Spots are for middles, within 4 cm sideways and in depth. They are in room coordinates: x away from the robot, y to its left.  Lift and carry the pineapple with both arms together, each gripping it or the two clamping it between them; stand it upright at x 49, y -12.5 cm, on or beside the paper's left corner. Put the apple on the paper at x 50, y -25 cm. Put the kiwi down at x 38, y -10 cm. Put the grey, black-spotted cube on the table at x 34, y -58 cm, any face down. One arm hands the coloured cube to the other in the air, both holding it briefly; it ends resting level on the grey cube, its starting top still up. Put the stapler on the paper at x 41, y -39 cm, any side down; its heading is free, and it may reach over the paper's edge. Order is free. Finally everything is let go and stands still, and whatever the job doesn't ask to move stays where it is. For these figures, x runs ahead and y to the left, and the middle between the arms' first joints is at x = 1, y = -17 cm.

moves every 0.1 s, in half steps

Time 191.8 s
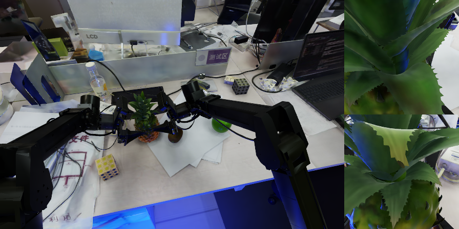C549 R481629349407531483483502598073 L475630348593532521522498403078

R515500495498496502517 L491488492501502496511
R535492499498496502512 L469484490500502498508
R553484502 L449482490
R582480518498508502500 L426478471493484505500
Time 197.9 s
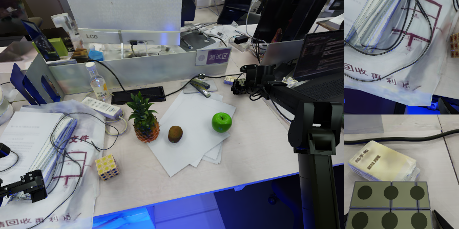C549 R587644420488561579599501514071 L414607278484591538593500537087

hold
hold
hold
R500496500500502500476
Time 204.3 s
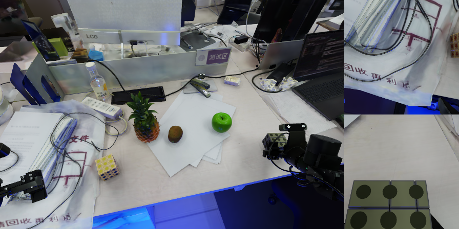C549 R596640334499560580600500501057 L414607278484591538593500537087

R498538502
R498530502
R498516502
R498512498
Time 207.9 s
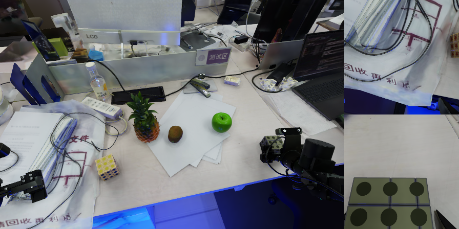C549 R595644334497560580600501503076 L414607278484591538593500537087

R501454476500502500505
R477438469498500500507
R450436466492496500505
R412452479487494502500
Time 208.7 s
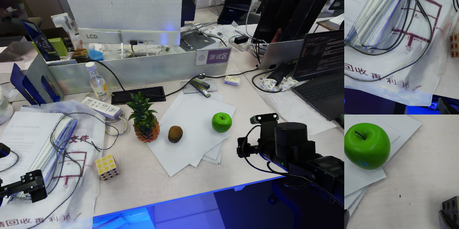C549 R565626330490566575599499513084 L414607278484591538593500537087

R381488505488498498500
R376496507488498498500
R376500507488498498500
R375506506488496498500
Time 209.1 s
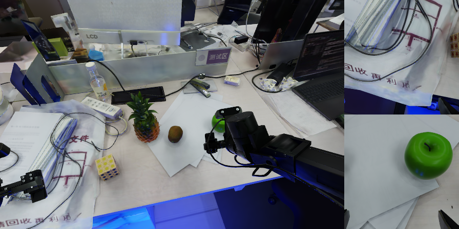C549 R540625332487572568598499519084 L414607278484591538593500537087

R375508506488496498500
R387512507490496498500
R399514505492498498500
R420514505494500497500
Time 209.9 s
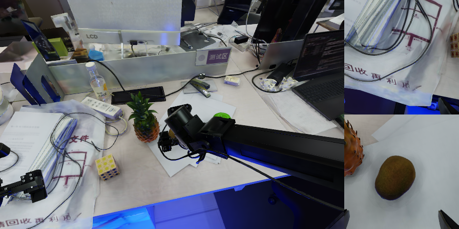C549 R508628334484578561596500526084 L414607278484591538593500537087

hold
hold
hold
hold
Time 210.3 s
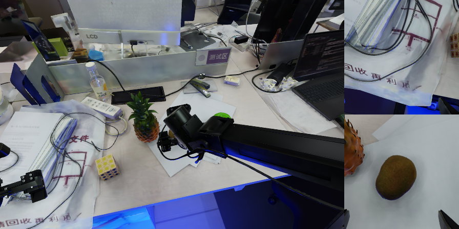C549 R508628334484578560596499526084 L414607278484591538593500537087

hold
hold
hold
hold
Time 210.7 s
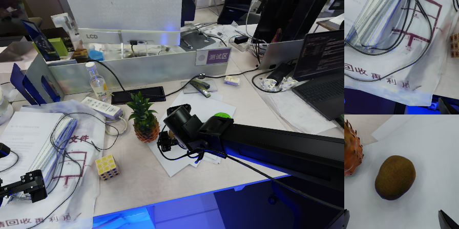C549 R508628334485578560597499526084 L414607278484591538593500537087

hold
R497510506508506502500
R493520513514510503500
R488538522521516506500
R484546531527522507500
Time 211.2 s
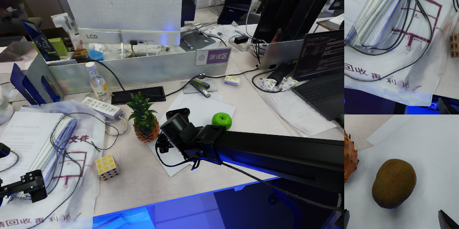C549 R507634336488572568598498519084 L414607278484591538593500537087

R484546542523518507496
R487542548515510505500
R491532545509504506495
R494522540506502503500
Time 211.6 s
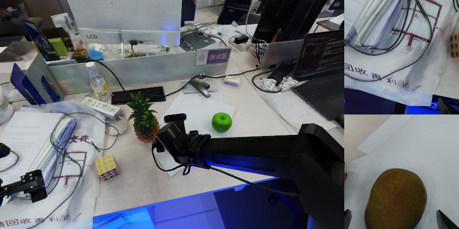C549 R505642343492567574599499512079 L414607278484591538593500537087

R494512529
R494510521
R494506509500498502491
R495502503500498502491
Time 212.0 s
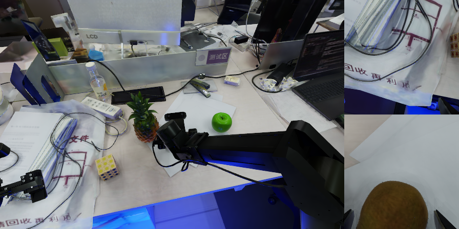C549 R505644347492566575599499511073 L414607278484591538593500537087

R496498501500498502494
R498498502
hold
hold
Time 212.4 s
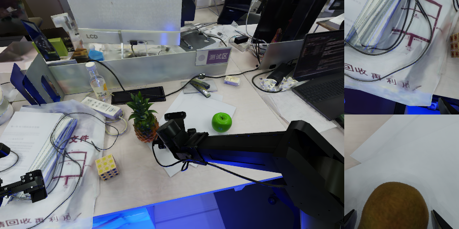C549 R504644347492566575599499511070 L414607278484591538593500537087

R498500502500498502474
R498500502500498502474
R498498502500498500484
R498498500500498500488
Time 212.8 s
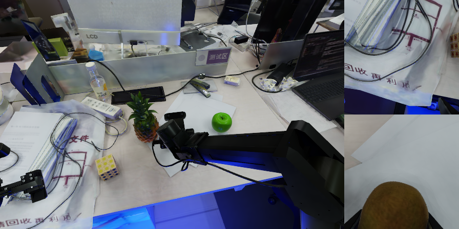C549 R504644347492566575599499512055 L414607278484591538593500537087

R498498500500498500488
R500500500500500500489
R500474502
R500450502
R500436500
R500436500
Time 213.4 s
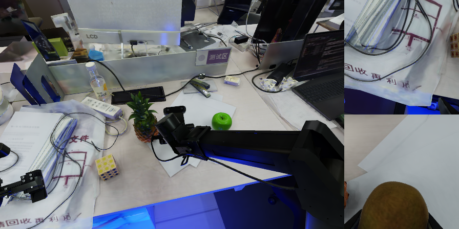C549 R504636347492566575599499512055 L414607278484591538593500537087

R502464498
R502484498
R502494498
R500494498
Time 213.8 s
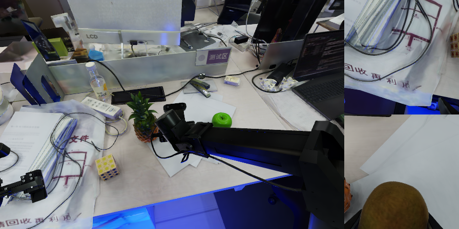C549 R504634347492566574599498512055 L414607278484591538593500537087

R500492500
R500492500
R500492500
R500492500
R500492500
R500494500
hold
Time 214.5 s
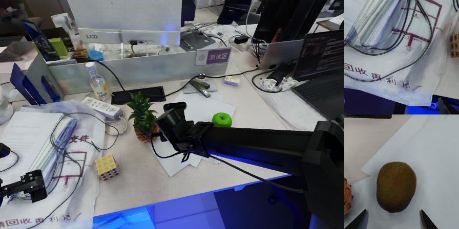C549 R504633347492566575599499512046 L414607278484591538593500537087

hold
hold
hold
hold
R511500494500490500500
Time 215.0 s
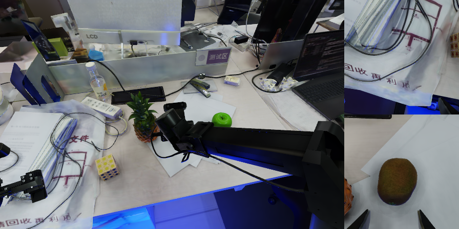C549 R504633346491566575599499513044 L414607278484591538593500537087

R521500486500480500500
R535496476502464502507
R548492473502456502507
R553490468502446500510
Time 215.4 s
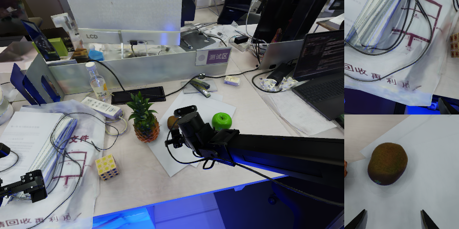C549 R513633341476567570594500533051 L414607278484591538593500537087

R552490465502442500507
R545492470502438500510
R538494475502438500507
R524494490502438500510
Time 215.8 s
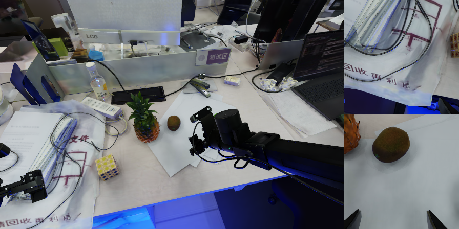C549 R524631337453566558578501563063 L414607278484591538593500537087

R512496502502436500507
R494498521500436500510
R481502533498436500507
R473502544498438500510
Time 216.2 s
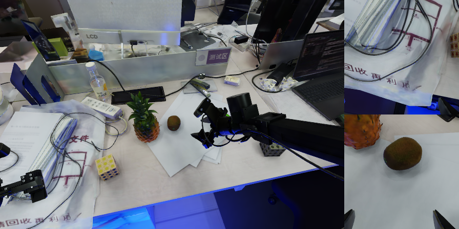C549 R524629344435566538551500586075 L414607278484591538593500537087

R468502547498440502507
R470504541496446501508
R473506533496452501505
R477506522496460501505
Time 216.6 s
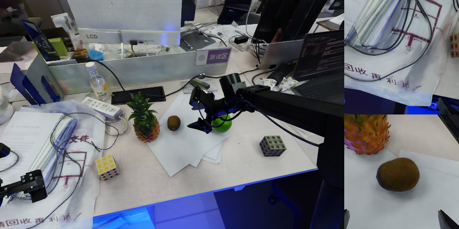C549 R519629355427566518523499597084 L414607278484591538593500537087

R482506517496466501500
R486504508493474503500
R491504502493480503500
R493504495493488503500
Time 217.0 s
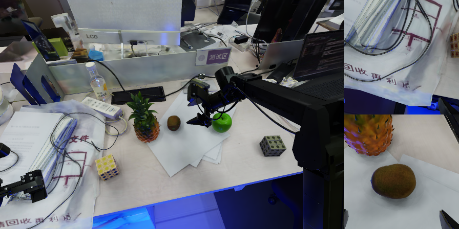C549 R517629359425566507510500600086 L414607278484591538593500537087

R496504491495494503500
R496502491495496503500
R495502493495496505500
R495502493495496505500
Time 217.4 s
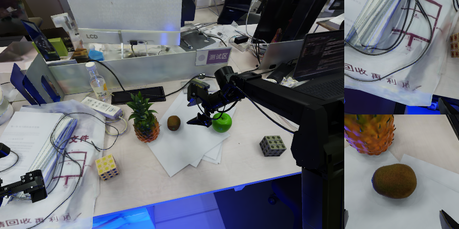C549 R517629358425566506508500600086 L414607278484591538593500537087

R495502493495498503500
R495502493495498503500
R497502493495498503500
R497502493495498503500
R495502493495498503500
R495502493495498503500
R497502493495498503500
R497502493495498503500
R481520494495500503500
R464538495495502503500
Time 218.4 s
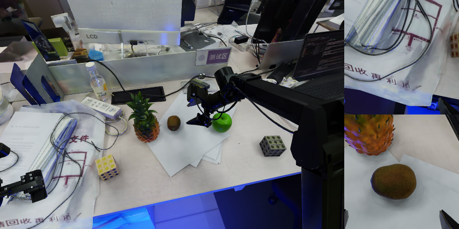C549 R516630359425566507509500600086 L414607278484591538593500537087

R449556500495504503500
R439564500
R447556502
R457546502
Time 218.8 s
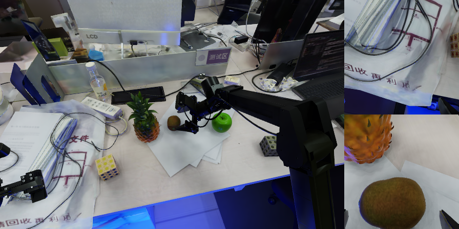C549 R506640359425566507510501599086 L414607278484591538593500537087

R469532502
R477522502
R486510499498500502493
R492506498498500502493
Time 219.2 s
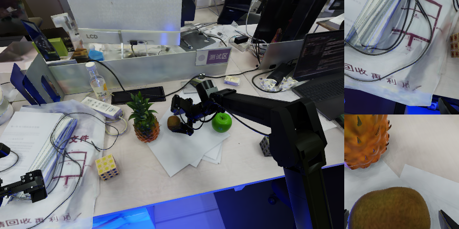C549 R503643359425566508511501599082 L414607278484591538593500537087

R496506497498500502495
R498506498
R499506496
R499506496
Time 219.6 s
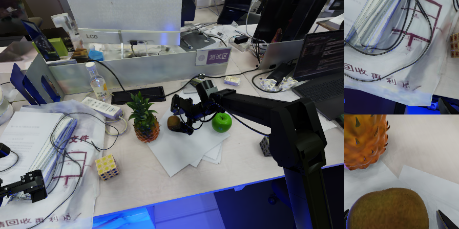C549 R503643360425566508511500599080 L414607278484591538593500537087

R499506496496500501473
R497506495496500501473
R497506495496498501484
R497504495496498501486
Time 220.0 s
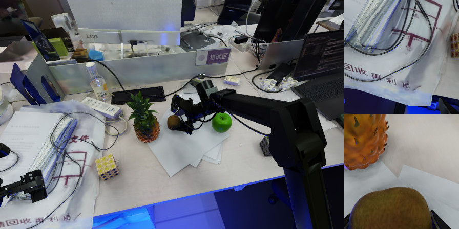C549 R503643360425566508511501599066 L414607278484591538593500537087

R497504495496498501487
R499506494496498501487
R499482494
R497456493
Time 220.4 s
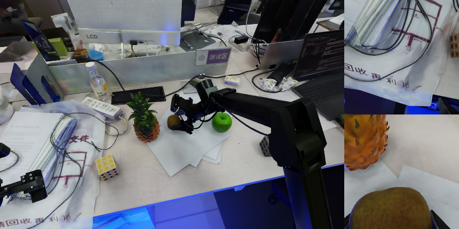C549 R503642360425566508511502599066 L414607278484591538593500537087

R497440495
R497436495
R499462494
R500486492
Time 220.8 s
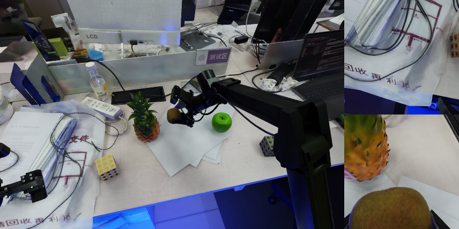C549 R503633360425566508512501599066 L414607278484591538593500537087

R498498491
R497498493
R497496493
R497498493
R497498493
R497496493
R497496495
R497496495
R497496495
R497496495
R497496493
R497498495
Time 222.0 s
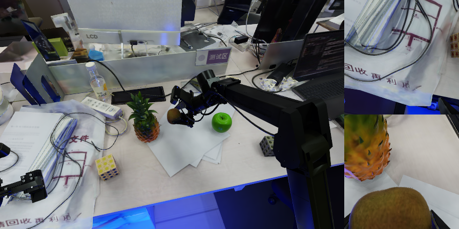C549 R503633360425566507511502599066 L414607278484591538593500537087

R497498495
R505498473500500502490
R512500449500502502490
R509498420502504502490
R505496403504508503490
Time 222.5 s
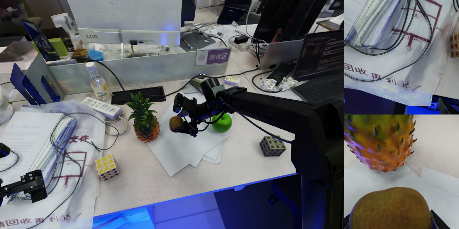C549 R505634348426566508513503599066 L414607278484591538593500537087

R482498393502508502490
R463500395502510502490
R439504403502510502490
R426504410502512502490
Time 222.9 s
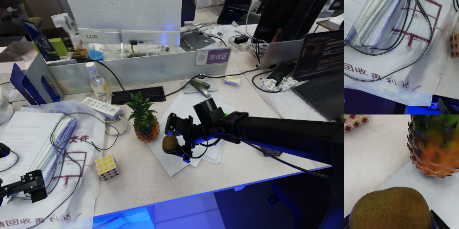C549 R498635326426566511516502599066 L414607278484591538593500537087

R406502437502514502490
R396502457502514502490
R406516482502512502490
R422530495500512500490
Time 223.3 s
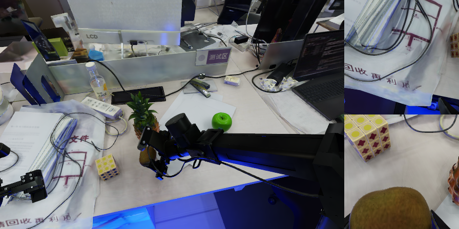C549 R479636317426566515521501598066 L414607278484591538593500537087

R456542504500508500490
R482548509500506500490
R497540507
R499532504
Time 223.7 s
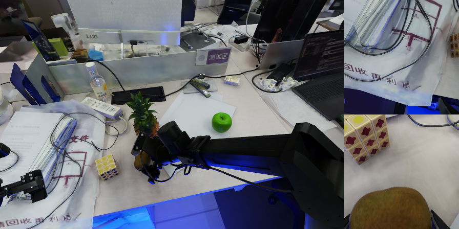C549 R475643317427566516523501597066 L414607278484591538593500537087

R499516504
R499508504
R501506504
R502506502
R500506502
R500506502
R501506504
R501506504
R502506502
R500506502
R502506502
R501506504
R501506504
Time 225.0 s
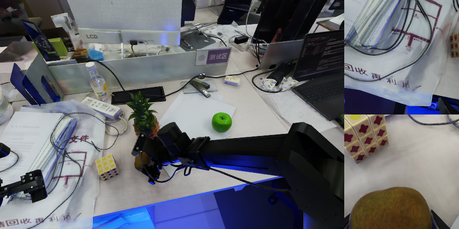C549 R475644317427566516523501597066 L414607278484591538593500537087

R500506502500502500523
R500506502500502500523
R501506504500502500517
R501506504
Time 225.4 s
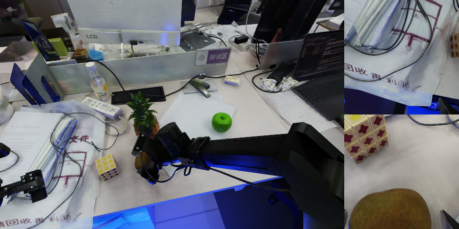C549 R475644317427566517523501597087 L414607278484591538593500537087

R502506502
R500506502
R502506502
R512484500
R525462497
R552440504500504498500
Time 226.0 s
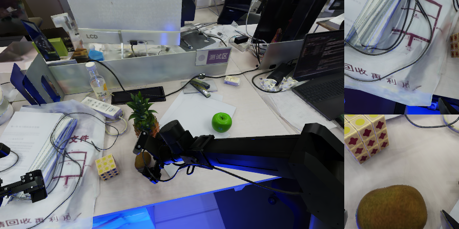C549 R478639317427566517524501597087 L414607278484591538593500537087

R573434514499506496500
R598450529495512493500
R609464537494514491500
R614476543492514486500
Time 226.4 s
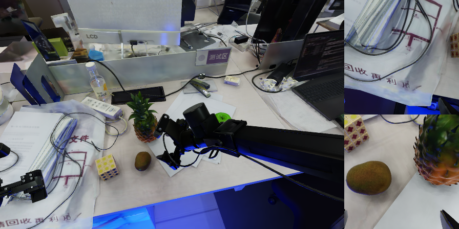C549 R496628324431569523533502594087 L414607278484591538593500537087

R614476543492514486500
R616480543494514489500
R618482545494514489500
R619490546494514489500
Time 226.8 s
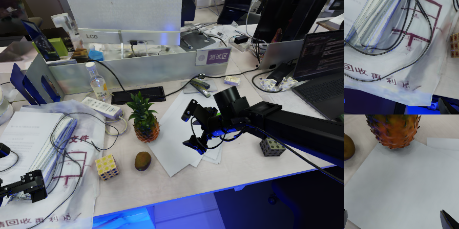C549 R519623334439574528544502590087 L414607278484591538593500537087

R619494546492514488500
R619502546492514488500
R619506546494514489500
R608516541492512490500
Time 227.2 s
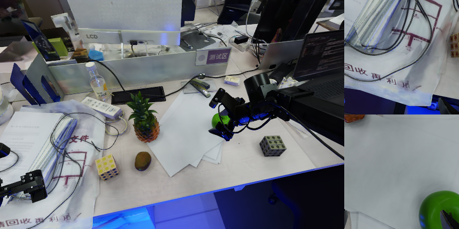C549 R542622344448579533554501584087 L414607278484591538593500537087

R599516538491510492500
R578514529493506493500
R563514522495506495500
R542512514496504497500
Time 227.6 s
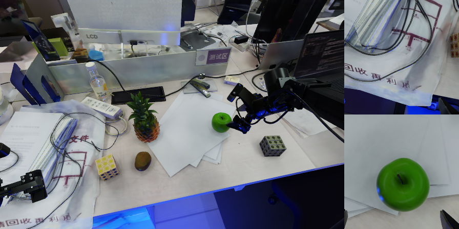C549 R558624350454582534560501580087 L414607278484591538593500537087

R529510510496502497500
R513508505
R504508501
R500508498
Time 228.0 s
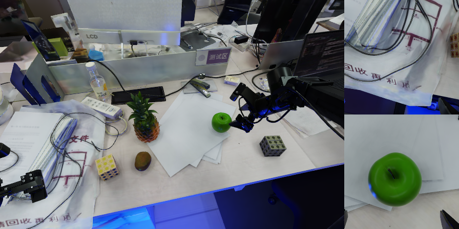C549 R560624351455583534560500580087 L414607278484591538593500537087

R500506498
R500506498
R500506498
R500506498
R500506500
R500506500
R500506500
R498504498
R498504498
R498504498
R489524506
R477544514
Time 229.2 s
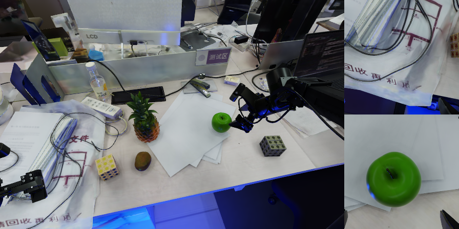C549 R559626352455583533560501580087 L414607278484591538593500537087

R469564523
R462570527
R468562526
R475550524
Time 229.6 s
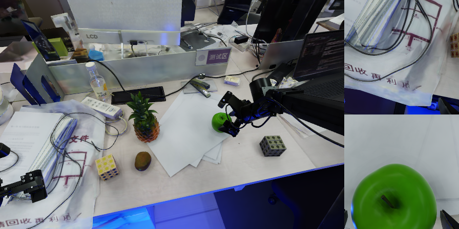C549 R553638356454583532559501580087 L414607278484591538593500537087

R484534519
R489526514
R497514507
R497508504
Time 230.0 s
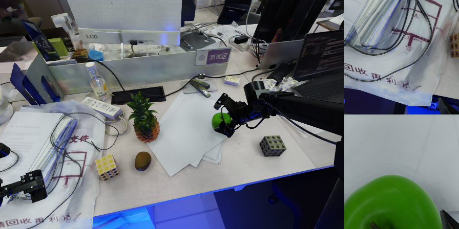C549 R551642358454583533560501580087 L414607278484591538593500537087

R500504502
R502504500
R502506500
R502506500500502500477
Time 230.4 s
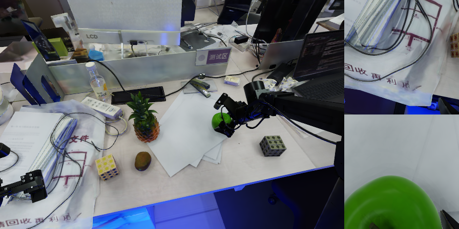C549 R551642358454583533560501580083 L414607278484591538593500537087

R502506500500502500477
R500504500498502500486
R500504500498502500489
R500504500498502500489
R502504500500500500489
R502478500
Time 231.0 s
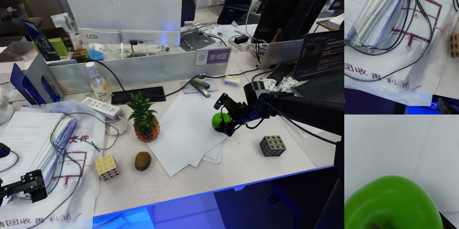C549 R551642358454583533560501580076 L414607278484591538593500537087

R500454500
R498440500
R498438500
R501466496
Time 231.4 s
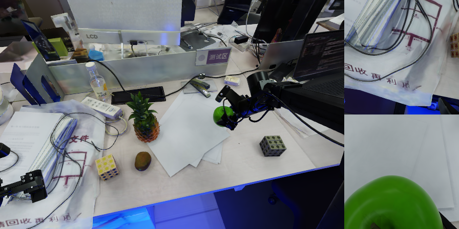C549 R551632358454583533560501580076 L414607278484591538593500537087

R501486496
hold
hold
hold
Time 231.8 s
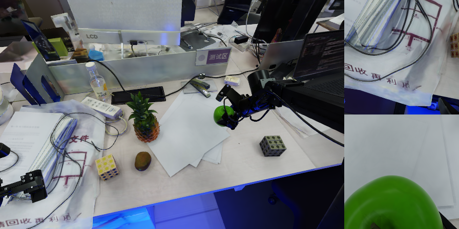C549 R551631358455583533560501580076 L414607278484591538593500537087

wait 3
R478500498
R456502496
R422504495
R403508497
